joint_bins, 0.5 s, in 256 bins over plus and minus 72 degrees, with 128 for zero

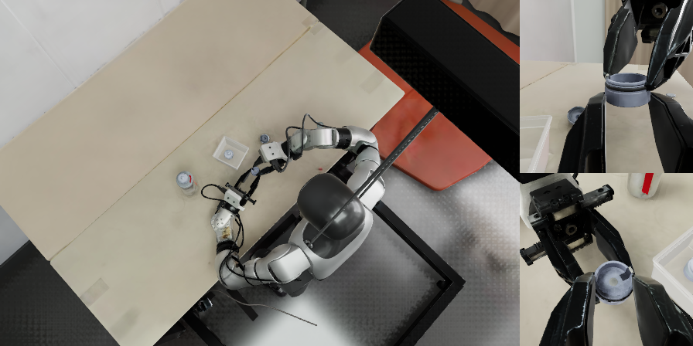R joints -43 -46 25 -30 50 58 26, 264 0 112, 26 79 -56, 94 -33 -2, 23. L joints -34 46 -64 21 -66 -44 -50, 265 14 92, 23 -95 20, -97 -23 1, 26. Camera -24 255 1392, 21 -19 -96, -67 -74 0

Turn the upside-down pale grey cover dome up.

129 128 128 127 127 127 128 114 128 128 128 128 128 128 128 0
